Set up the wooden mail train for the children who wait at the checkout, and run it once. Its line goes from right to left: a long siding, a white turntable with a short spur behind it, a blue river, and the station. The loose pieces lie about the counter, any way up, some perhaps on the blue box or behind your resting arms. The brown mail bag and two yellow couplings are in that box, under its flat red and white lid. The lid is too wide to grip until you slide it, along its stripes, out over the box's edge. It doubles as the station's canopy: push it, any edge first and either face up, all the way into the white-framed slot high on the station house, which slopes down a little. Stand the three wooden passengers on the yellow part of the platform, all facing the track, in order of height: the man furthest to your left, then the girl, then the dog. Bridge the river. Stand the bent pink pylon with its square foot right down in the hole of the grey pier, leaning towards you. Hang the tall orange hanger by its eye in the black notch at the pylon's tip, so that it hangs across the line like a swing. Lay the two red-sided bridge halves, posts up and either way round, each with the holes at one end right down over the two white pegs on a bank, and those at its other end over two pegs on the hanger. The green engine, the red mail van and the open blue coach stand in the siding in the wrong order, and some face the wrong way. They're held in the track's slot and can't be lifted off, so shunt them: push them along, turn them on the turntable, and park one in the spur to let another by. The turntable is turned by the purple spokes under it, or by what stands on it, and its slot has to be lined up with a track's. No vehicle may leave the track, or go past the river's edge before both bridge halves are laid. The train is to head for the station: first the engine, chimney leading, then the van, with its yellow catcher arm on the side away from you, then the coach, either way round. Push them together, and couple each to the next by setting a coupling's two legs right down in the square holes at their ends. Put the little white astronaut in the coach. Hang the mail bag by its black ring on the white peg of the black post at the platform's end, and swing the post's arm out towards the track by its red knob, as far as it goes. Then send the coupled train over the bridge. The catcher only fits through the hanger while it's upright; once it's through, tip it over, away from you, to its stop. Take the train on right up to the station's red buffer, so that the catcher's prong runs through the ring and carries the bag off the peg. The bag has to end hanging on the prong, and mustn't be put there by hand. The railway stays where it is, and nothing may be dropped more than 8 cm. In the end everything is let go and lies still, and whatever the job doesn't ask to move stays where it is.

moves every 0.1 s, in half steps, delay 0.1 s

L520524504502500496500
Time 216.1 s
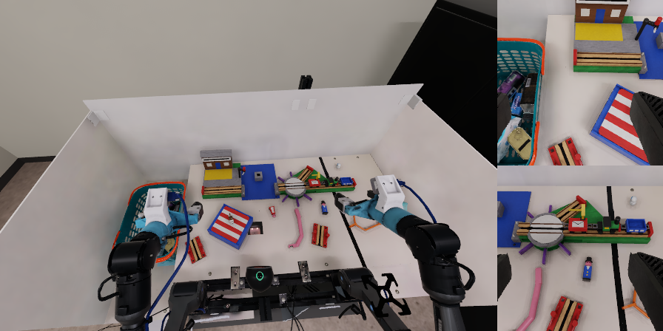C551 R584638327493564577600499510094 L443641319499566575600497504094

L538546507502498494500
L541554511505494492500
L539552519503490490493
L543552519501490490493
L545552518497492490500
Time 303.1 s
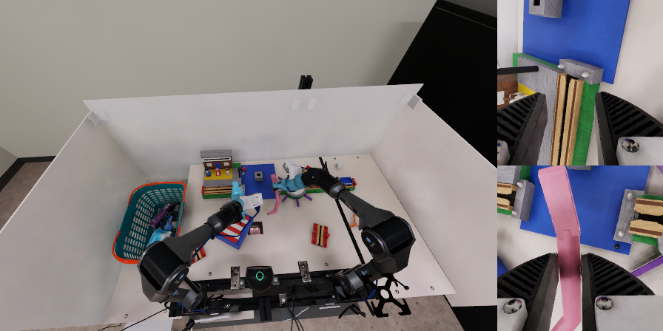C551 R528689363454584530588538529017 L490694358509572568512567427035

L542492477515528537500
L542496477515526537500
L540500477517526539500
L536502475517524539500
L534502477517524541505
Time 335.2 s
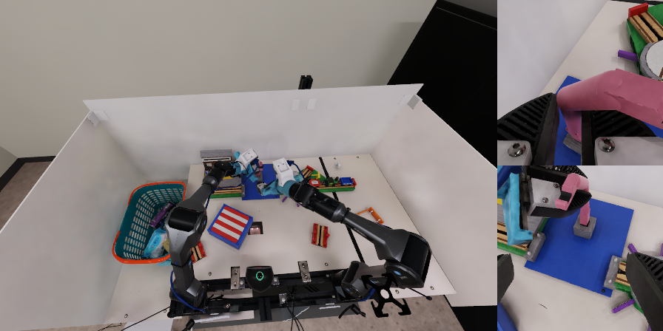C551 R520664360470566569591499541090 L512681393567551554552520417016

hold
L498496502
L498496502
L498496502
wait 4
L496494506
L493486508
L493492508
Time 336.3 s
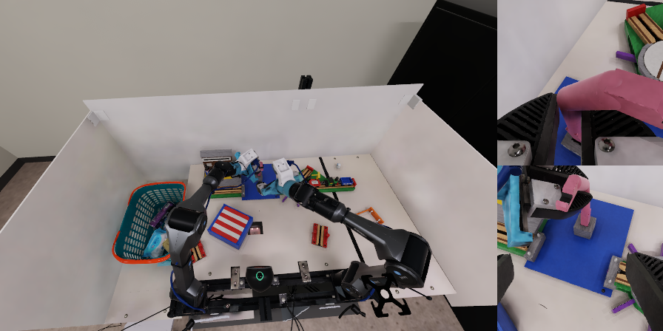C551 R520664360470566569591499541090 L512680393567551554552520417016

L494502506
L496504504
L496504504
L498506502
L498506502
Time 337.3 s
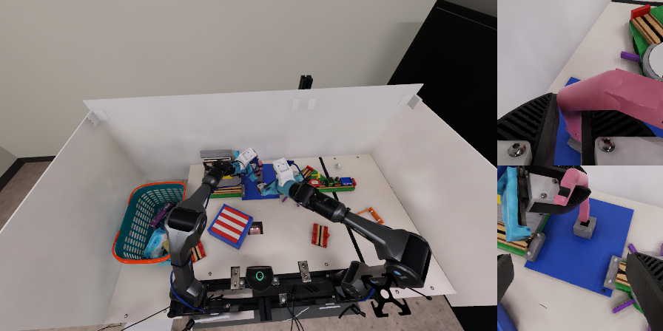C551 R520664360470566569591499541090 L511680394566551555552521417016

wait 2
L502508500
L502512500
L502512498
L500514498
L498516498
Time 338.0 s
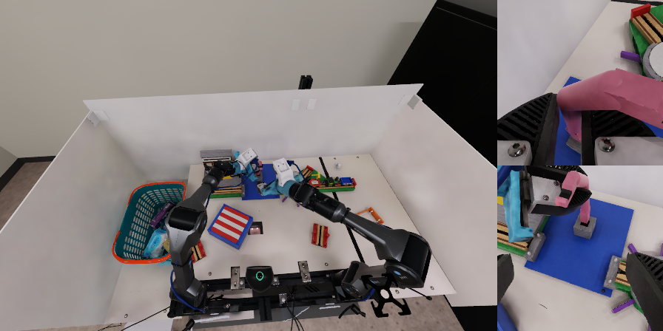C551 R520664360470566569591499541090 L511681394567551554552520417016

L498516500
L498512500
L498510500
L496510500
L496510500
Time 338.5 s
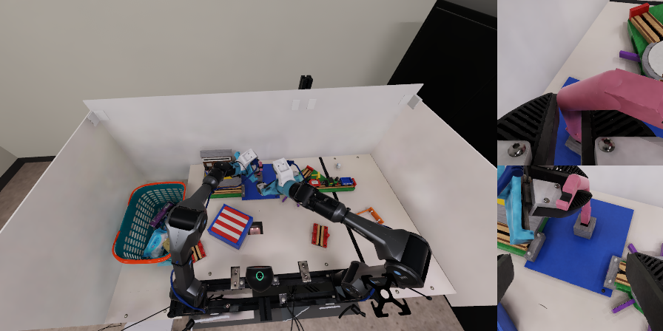C551 R520664360470566569591499541090 L511682394567550554552521417016

L496512498
L498510498
L498510498
L498510498
L498510498
L498508498
L498508498
L498508498
L500508498
L500508498
L500508498
L500506498
L500506498
L500506498
L500506498
L500506498
L500506498
L500504498
L500504498
L500504500
L500504500
L498504500
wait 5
L500494500
L500484500
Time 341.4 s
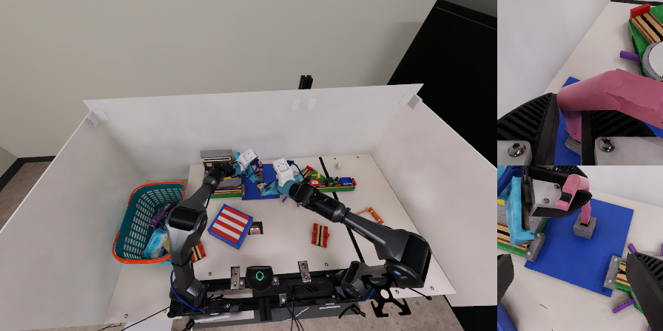C551 R520664360470566569591499541090 L511682394567550555552520417016

L500478502
L500472502
L502470504
L504470502506502498490
L504466504508504499490
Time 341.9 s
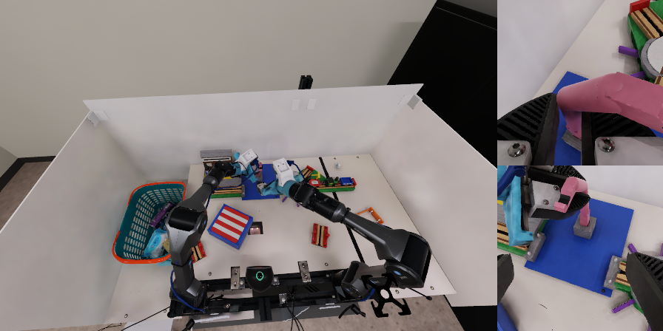C551 R520664360470566569591499541090 L511683394566553554553519417016

L504466504508504499490
L504466504508504499490
L504466504508502497490
L504468504506502496490
L504470504506502496490
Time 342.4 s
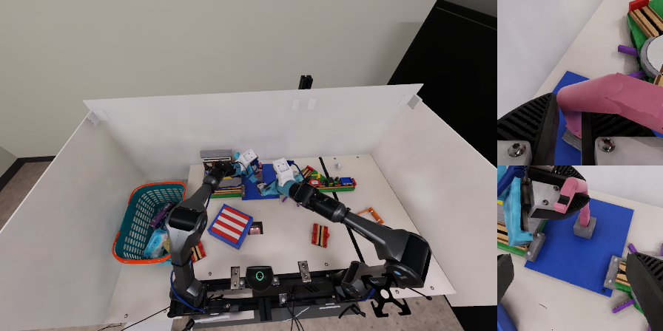C551 R520664360470566569591499541090 L511683393566553553552519417016

L504470504506500496490
L504474506506500496490
L504478506
L502480504
L502486502
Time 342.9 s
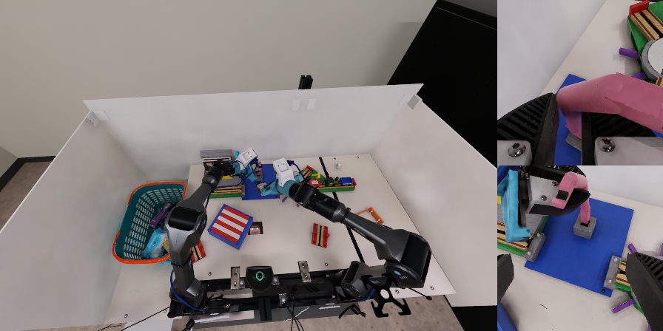C551 R520664360470566569591499541090 L511681394567552554551520417016

L502490500
L500494500
hold
hold
hold
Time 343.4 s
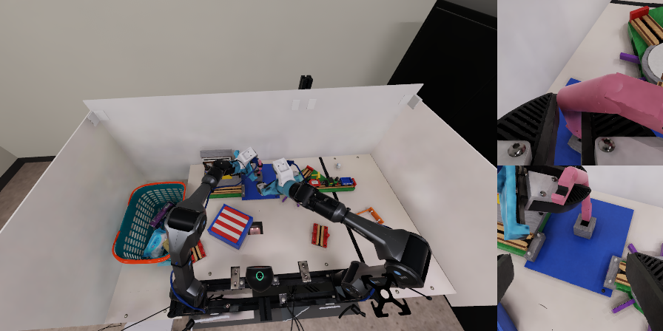C551 R520664360470566569591499541090 L511679394567551554552521417016

hold
L502502498498500506490
L504504496495500510490
L504508496495500508490
L506516494496500506490
L506516494
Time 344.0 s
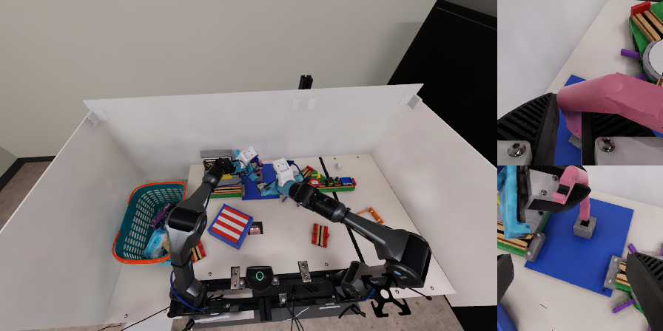C551 R520664360470566569591499541090 L511679394565554554551521417016

L504512496
L502512498
L502512498
L502512498
L502512498
L502510498
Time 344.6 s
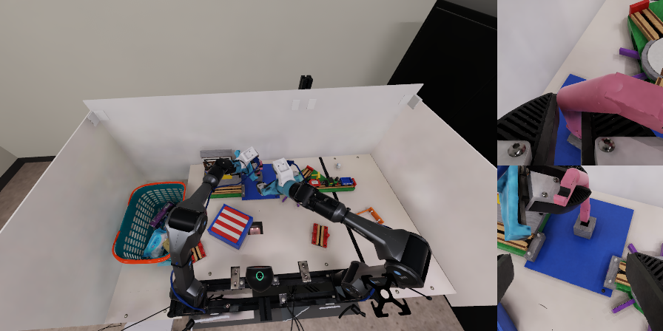C551 R520664360470566569591499541090 L511680394565554553551521417016

L502510498
L502508500
L500508500
L500506500
hold
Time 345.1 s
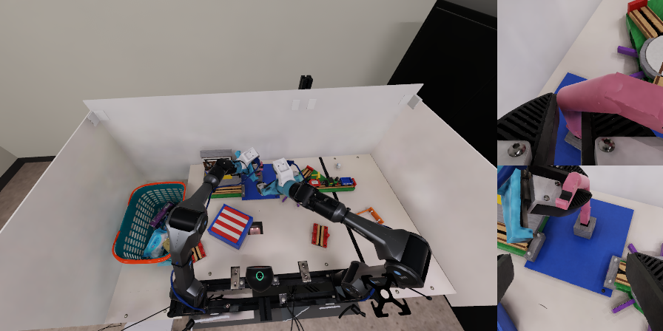C551 R520664360470566569591499541090 L511681393565555553551521416016

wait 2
L500506500
L500512500
L500516500
L500518498
L500512498
L500508500
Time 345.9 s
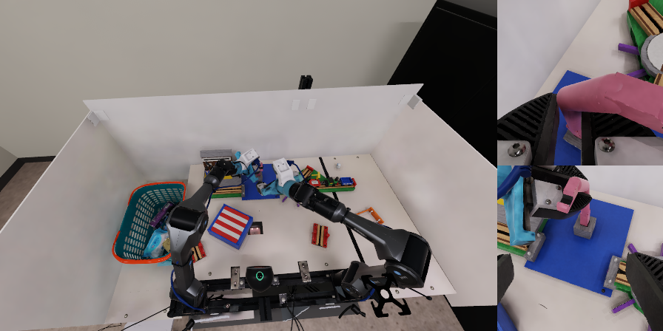C551 R520664360470566569591499541090 L512683393565555553551521416016

L498506500
L498504500
L498504500
L498504500
L498504500
hold
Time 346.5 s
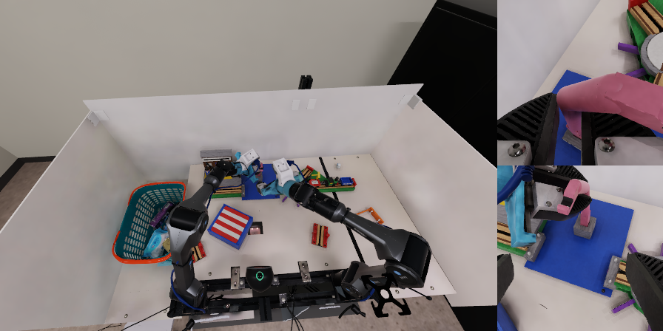C551 R520664360470566569591499541090 L512683393565555553551521416016

hold
hold
hold
L500506500
L500514500
L500518500
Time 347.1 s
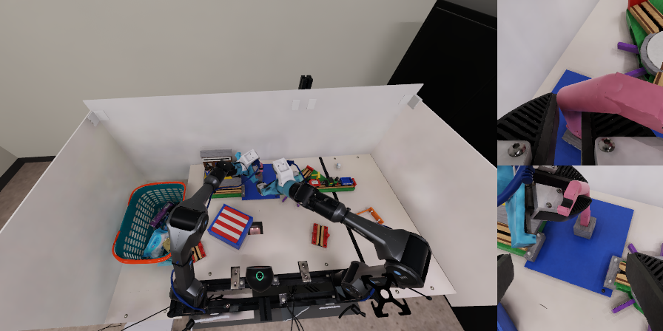C551 R520664360470566569591499541090 L512684393565555553551521416016

L498520502
L500518500
L500518500
L500510500
L500512500
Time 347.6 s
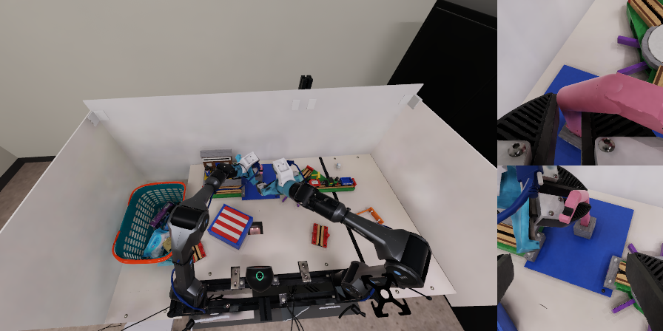C551 R520664360470566569591499541090 L512688393565555553551521416016

L500512500
L500510500
L500506500
hold
hold
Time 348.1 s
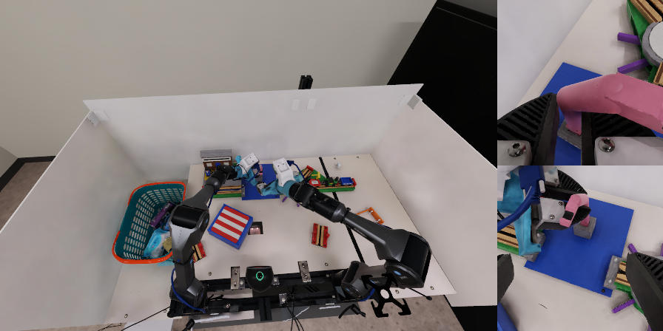C551 R520664360470566569591499541090 L512689393565555553551521416016

hold
hold
L500500500500500498520
L500500500500500498520
L500500500500500500514
hold
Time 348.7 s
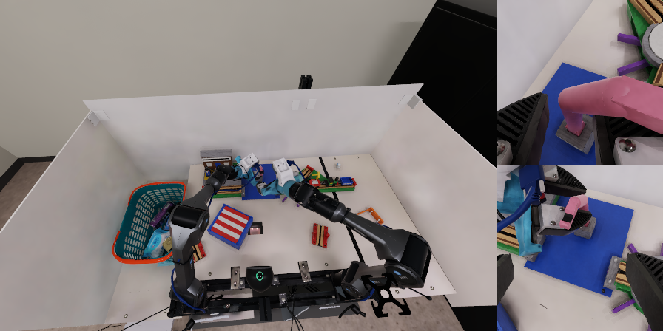C551 R520664360470566569591499541090 L512689393565554553551521417034

hold
hold
hold
L489490491
L479480482
L462466469
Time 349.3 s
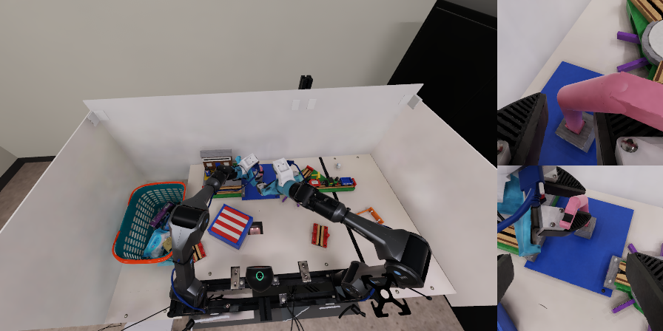C551 R520664360470566569591499541090 L511690392564555553551521416034

L451452460
L466460467
L488476479
L501490488
L507496489
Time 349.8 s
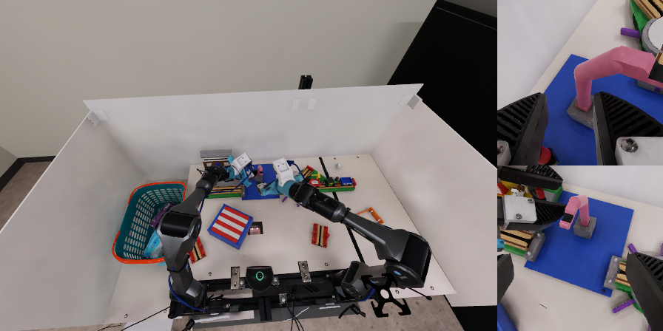C551 R520664360470566569591499541090 L503684389563555555553522418034

L507494489
L505494490
L505494492
L504494496
L502496498
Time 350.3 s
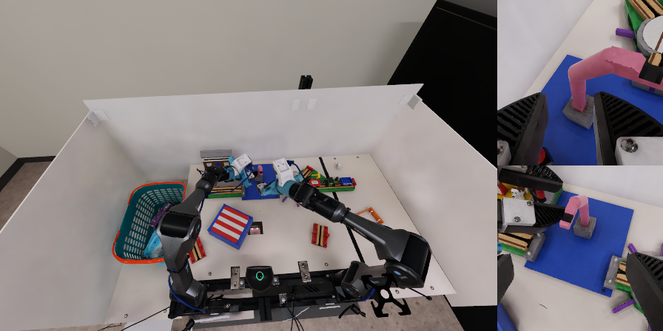C551 R520664360470566569591499541090 L504684388564555554551521417034

hold
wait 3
R527510492495492490500
R555522484492484477500
R553520484492484477500
R562522477490482473500
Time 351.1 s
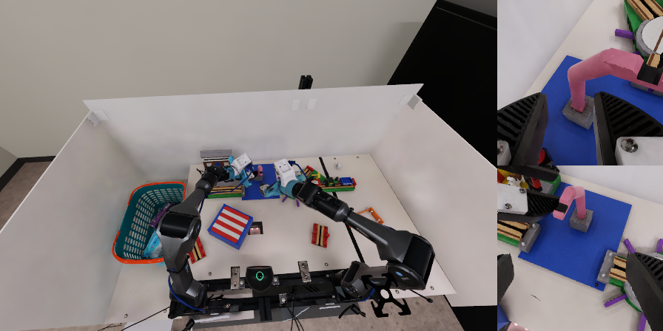C551 R524666359471570565589494545090 L504683388564555554551521417034

R568526471486480471500
R554520476490484475500
R558524473488482473500
R564526471486482471500
R552520476488484477500
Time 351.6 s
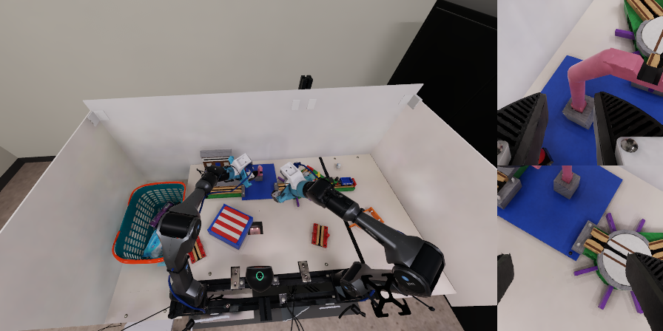C551 R537671355478580556580482558090 L504683388564555554551521417034

R558524473488482475500
R565526469486480471500
R552522474490482477500
R556524472488482475495
R565526469486480471495
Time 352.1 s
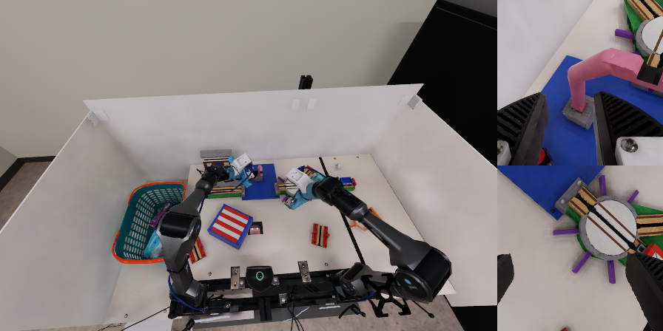C551 R548676351486587548569474568089 L504683388564555554551521417034

R552520474488484477500
R558522471486482475500
R567526469486480471500
R552520474488484477500
R558522473488482473500
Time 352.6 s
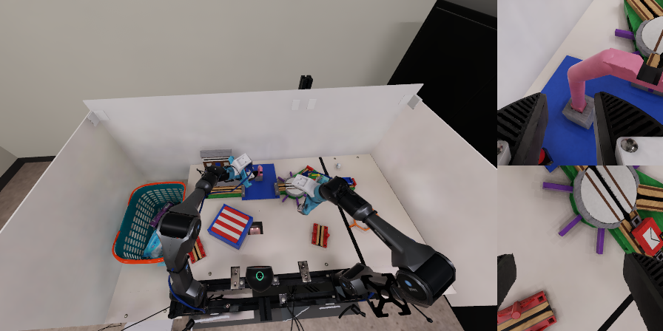C551 R561681346497592538553469579085 L504683388564555554551521417034

R568524471488480469500
R558520476490484475500
R562522473488482473500
R570524471486480469500
R558518476490484475500
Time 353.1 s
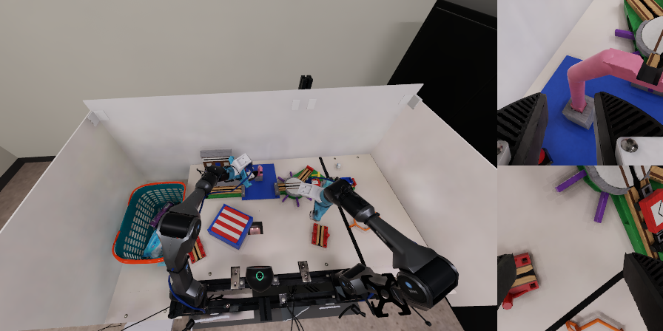C551 R570685343508594533539467586085 L504683388564555554551521417034

R564520473488482473500
R570522471486480469500
R558518476488484475500
R562520473488482471495
R570524471486480469495
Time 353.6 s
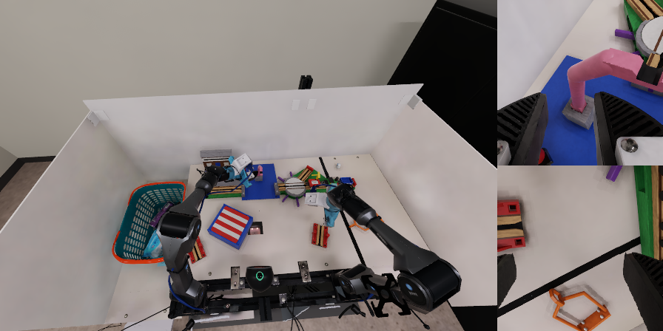C551 R583690338522594527519469593083 L504683388564555554551521417034

R558518476490486475500
R562518477488484473500
R568520475488480469500
R556518480490484475500
R560518481490482473500
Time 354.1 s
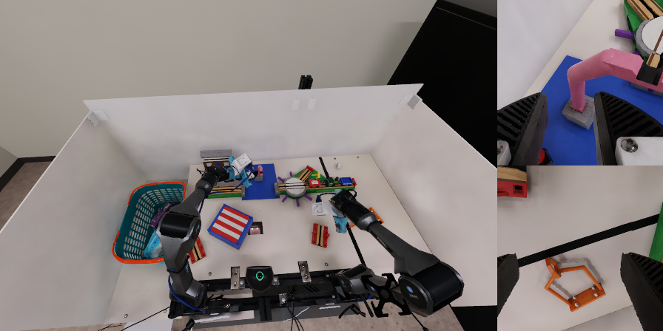C551 R596695333537590522502475597081 L504683388564555554551521417034

R566520481490480471500
R553516484492482477500
R558518482490480473500
R566520481490478471500
R553516484492484475500
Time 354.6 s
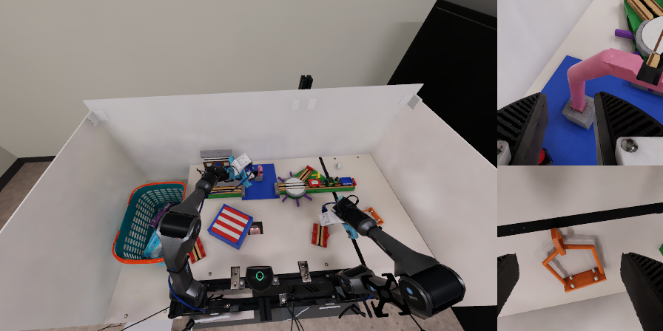C551 R608699329550584522486483598081 L504683388564555554551521417034

R553516484492484475495
R551516486492484477495
R553518484490484477500
R537510489493488483500
R531508490495490486500
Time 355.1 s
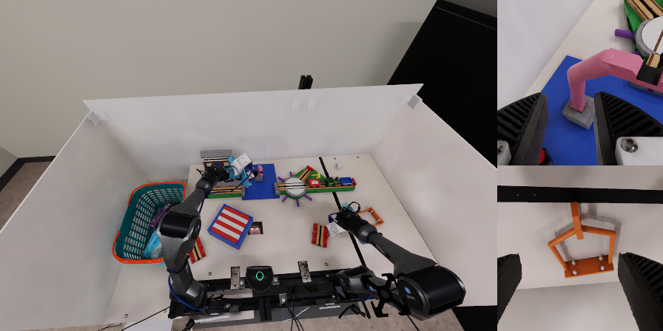C551 R618703326559577523474491596077 L504683388564555554551521417034

R529508490495490486500
R529510490495492486500
R527508490495494488500
R523508492495494490500
R521508492495494492500
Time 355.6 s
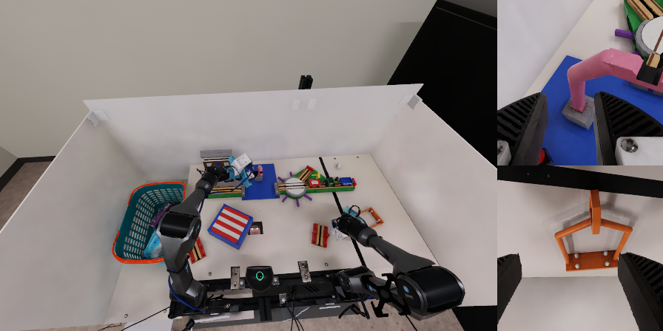C551 R622704325563573525468496595077 L504683388564555554551521417034

R521508492495496492500
R521508492495496492500
R517506491497498492500
R511504493496498494500
R506502494
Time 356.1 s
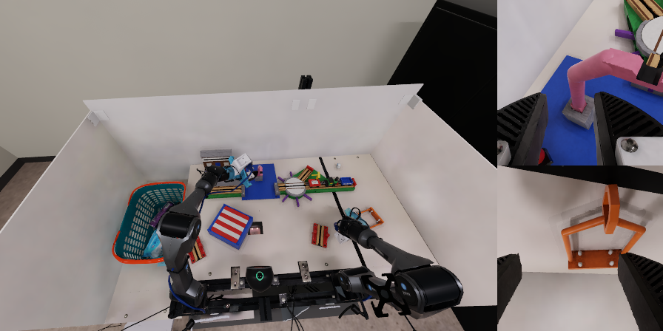C551 R625705324566571526464499593077 L504683388564555554551521417034

R504502496
R504502496
R504502496
R502502496
R502502496
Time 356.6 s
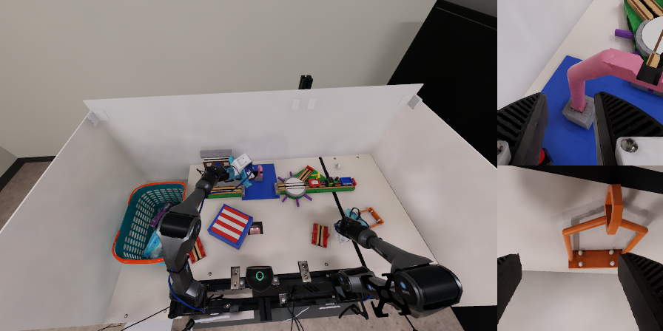C551 R625706324566571526464500593077 L504683388564555554551521417034

R502500496
hold
hold
hold
R508506501500500500480
R514512503500500500480
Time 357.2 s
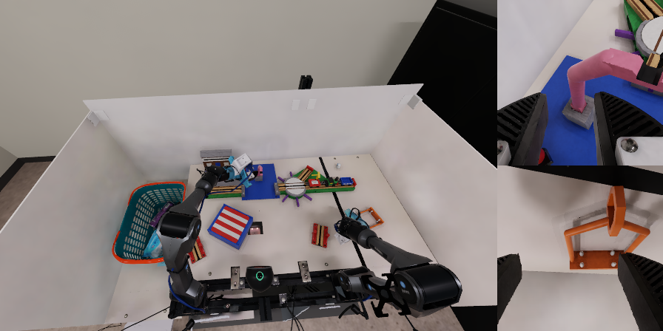C551 R626706324567570525464501593068 L504683388564555554551521417034

R517520507500500500471
R517524513502500500480
R523530516502498500484
R529536518502498502493
R525534516
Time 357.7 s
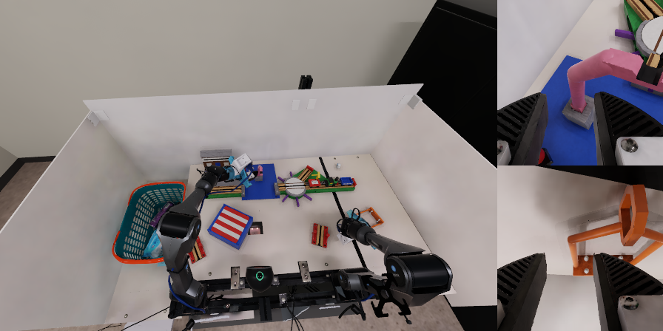C551 R631711325568569524465502594034 L504683388564555554551521417034

R519528516
R509518511
R504510506
R500504504
R498504502
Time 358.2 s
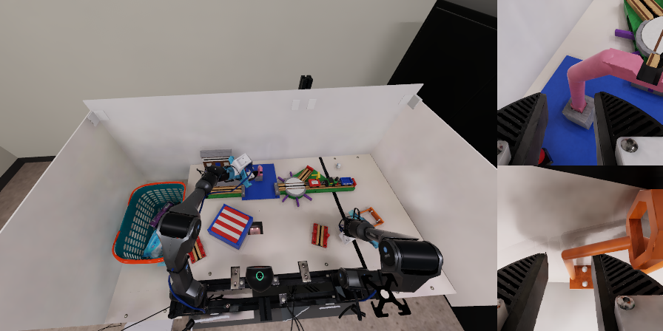C551 R634714327567570525464502593034 L504683388564555554551521417034

R498504502
R496504502
R498502502502500502467
R498500500502500500466
R498500500502500500481
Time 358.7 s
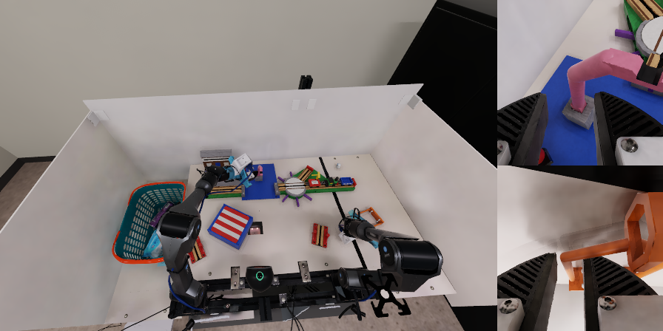C551 R634714327567570525464501593007 L504683388564555554551521417034

R500500500500500500494
R500500500500500500494
R500500500500500500494
R500482500
R500464502
R500448502
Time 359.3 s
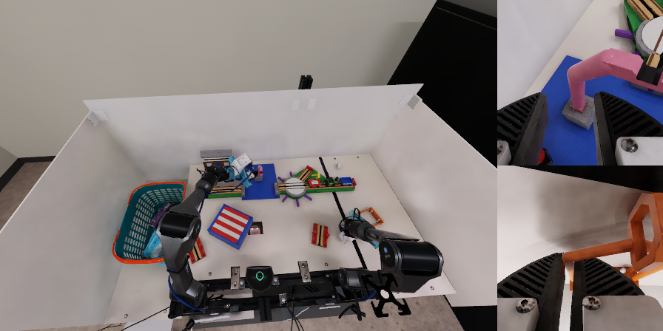C551 R634713326566571525464501593007 L504683388564555554551521417034

R502440504
R506454502
R506472500
R506484500
R506486502
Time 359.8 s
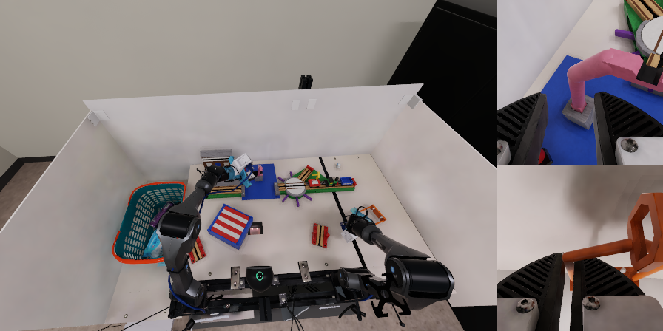C551 R633708326566571525463501593007 L504683388564555554551521417034

R506484504
R506484504
R504488502
R502494500
hold
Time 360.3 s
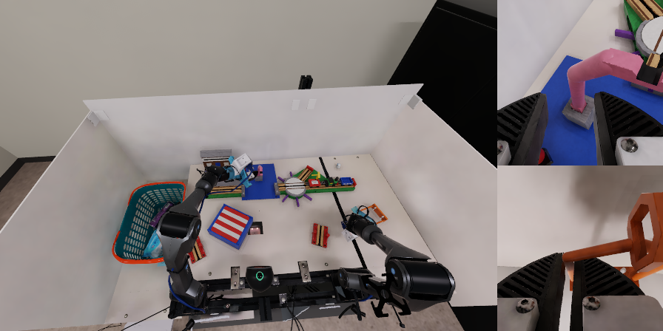C551 R634706327567570525464501593007 L504683388564555554551521417034

hold
hold
hold
R473492508499502510494 L488492477494502500519
R444486518498504520494 L478486454488502501519
R422482524498504528494 L469482435482502501510
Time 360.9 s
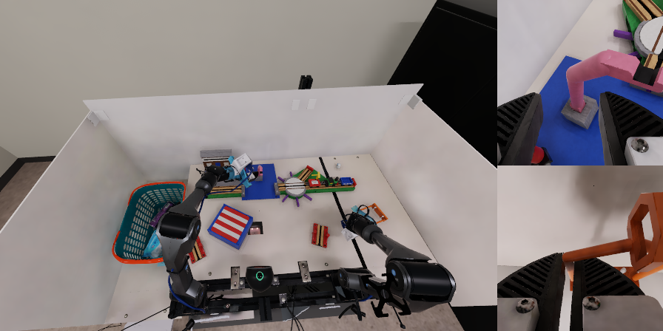C551 R631704328564573524466499594007 L504681385565555552550520416052

R441490513498502522494 L474492452484500501500
R439492511496502522494 L470496449482500501519
R433490513496504526494 L464496443480500502519
R420484520496504530494 L461492433478502502511
R414484521497504532494 L459490429476502502521
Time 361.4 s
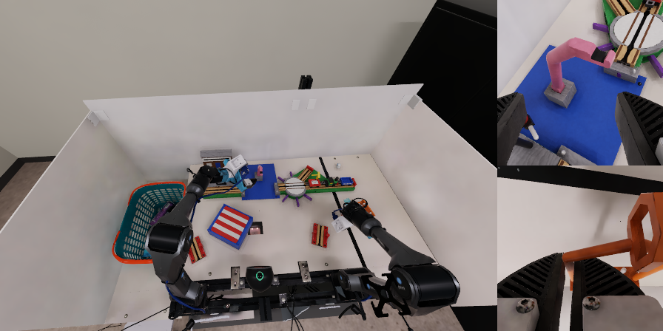C551 R617701332551583522470493595007 L498676373566561545549511413071

R412484519495504532494 L460488427476500500519
R414486519495504532494 L460490427476500500510
R414488519495504532495 L472498452484500501500
R412488521495504532494 L484506475490500501500
R412488521495504532494 L491512491494498502500
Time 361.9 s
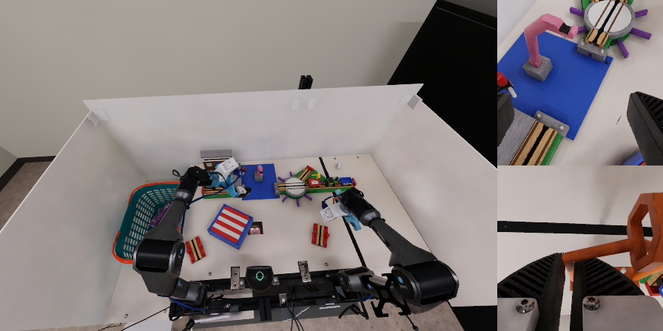C551 R599696337532593520476488596007 L493672362566566536547501412089

R412488521495504532494 L492512495
R412486521495504532494 L494512498
R412486523495504532494 L494510498
R412486523495504532494 L494508500
R412486523495506532494 L496504500
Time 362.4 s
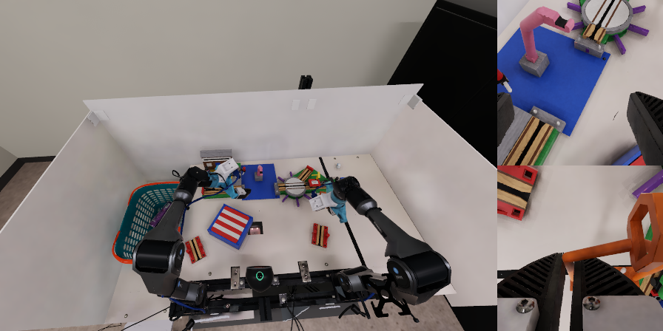C551 R582691342511598517482485597007 L492673361566566536548500412089

R412486523495506532494
R410486523495506532494
R410484525497506532494
R410484525497506532494
R410484525497508534494
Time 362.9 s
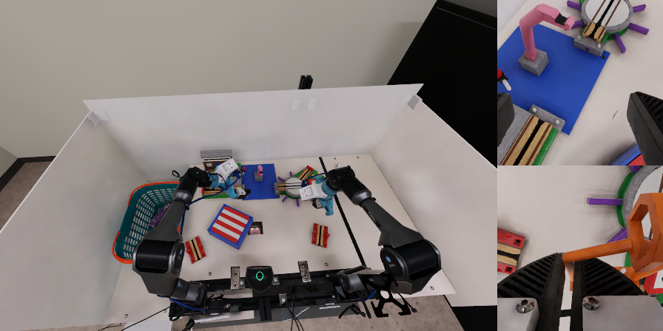C551 R566688346493599516488484598007 L492674361566567536548500412089

R410484525497508534494
R410484525495508534494
R410482525495508534494
R408482527497508534494
R409482529497508534494
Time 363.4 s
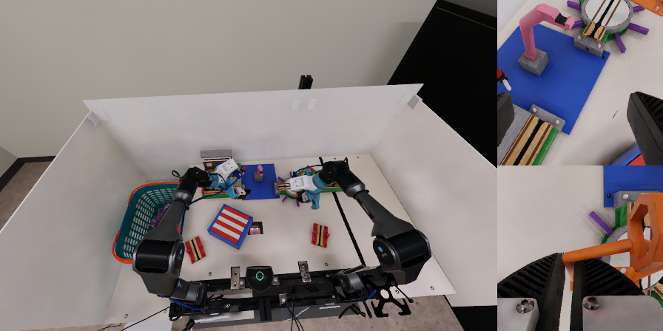C551 R548683350470594513496485599007 L492674361566567536548500412089

R407488533499508534494
R405492537499510536495
R409494537499510534494
R409506537495510534494
R411516537495508534495
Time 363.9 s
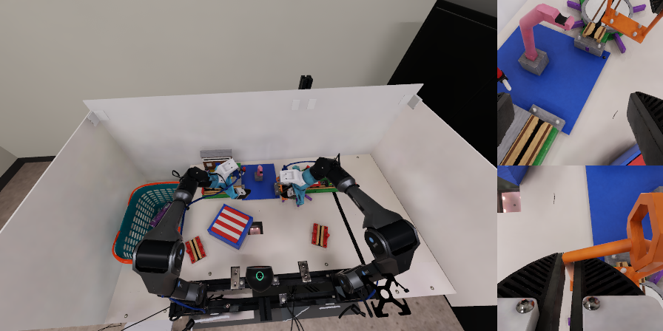C551 R532682354452587511502488599007 L492674361566567536548500412089

R417524536493508532494
R442518529498506522494
R452518524499506518494
R458520521499506516494
R460524521497506516494
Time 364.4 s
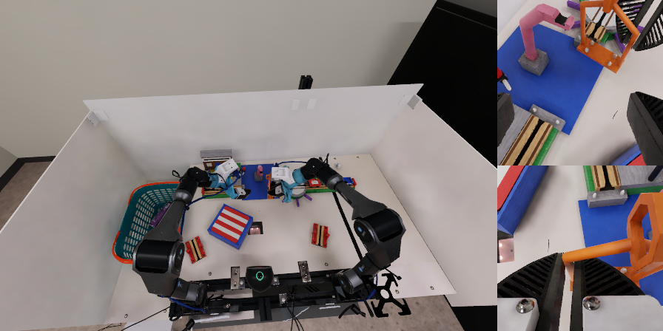C551 R518685358438578509507494600007 L492674361566567536548500412089

R467526517497504514494
R473524514497504510494
R477522512497504508494
R479520512497504508494
R481520513498504506494
